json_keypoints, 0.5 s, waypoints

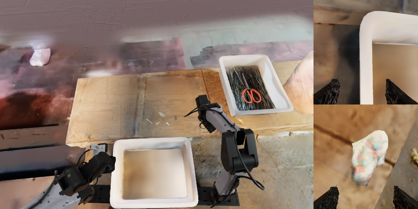R 359 -323 34, 10 -39 -92, -86 -50 12, 63. L 149 212 93, 47 -14 -87, 6 -98 19, 54. Camera 17 -42 922, 47 3 -88, 2 -100 -2
{"right": {"points": [347.2, -276.4, 143.4, 394.8, -302.4, 28.5, 323.3, -344.2, 38.6]}, "left": {"points": [92.0, 229.2, 197.5, 150.7, 175.9, 100.2, 146.6, 248.4, 86.1]}}

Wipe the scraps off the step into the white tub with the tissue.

{"right": {"points": [344.4, -288.8, 125.4, 408.7, -335.4, 26.8, 337.8, -374.1, 32.0]}, "left": {"points": [92.0, 229.2, 197.5, 150.7, 176.2, 100.1, 146.6, 248.1, 86.1]}}
